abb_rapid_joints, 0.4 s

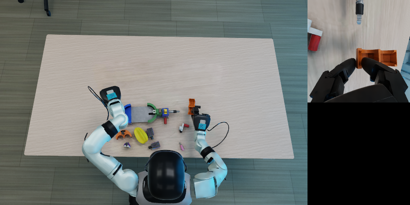R joints -29 -37 44 18 -24 27 -53, 352 -164 79, 63 19 -76, 75 11 65, 9, tips -10 74 124, -8 90 121, -47 42 56. L joints -111 72 -94 -10 -16 71 -15, 354 231 261, 1 1 -100, 98 18 1, 0, tips 8 78 122, 8 84 125, 46 40 54. Camera 59 57 1200, 30 0 -95, 3 -100 1
T_ROB_R: MoveAbsJ [-29.3,-36.6,44.2,18.4,-24.3,27.2,-53.1], vmax, fine, tool0;
T_ROB_R: g_MoveTo 8.5;
T_ROB_R: Set_thumb [-9.5,74.4,123.5];
T_ROB_R: Set_index [-8.2,90.3,121.3];
T_ROB_R: Set_middle [-46.9,42.3,55.6];
T_ROB_L: MoveAbsJ [-111.4,72.3,-94.5,-10.4,-15.6,70.8,-15.4], vmax, fine, tool0;
T_ROB_L: g_MoveTo 0.0;
T_ROB_L: Set_thumb [8.0,77.6,121.8];
T_ROB_L: Set_index [7.8,84.2,125.0];
T_ROB_L: Set_middle [45.8,39.6,54.2];

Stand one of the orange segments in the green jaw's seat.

T_ROB_R: MoveAbsJ [-28.7,-44.9,57.7,13.6,-46.7,25.3,-63.6], vmax, fine, tool0;
T_ROB_R: g_MoveTo 0.0;
T_ROB_R: Set_index [-8.3,90.5,121.4];
T_ROB_L: Set_thumb [7.9,77.9,121.6];
T_ROB_L: Set_index [7.8,84.5,125.1];
